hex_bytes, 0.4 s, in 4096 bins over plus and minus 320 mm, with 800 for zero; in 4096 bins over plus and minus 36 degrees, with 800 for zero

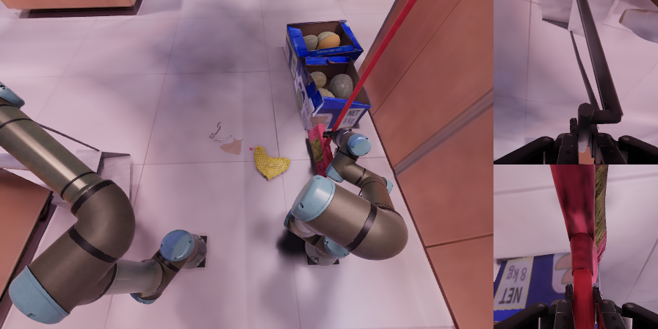R 417 838 640, 5 69 72, -100 -2 10, 21. L -775 460 461, -22 71 67, -95 0 -31, 13. Camera 1065, -1 87 48, 100 1 0

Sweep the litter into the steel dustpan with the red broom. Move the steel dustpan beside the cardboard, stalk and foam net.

82F99577983D7D07BBFFF800800800800800800FFF
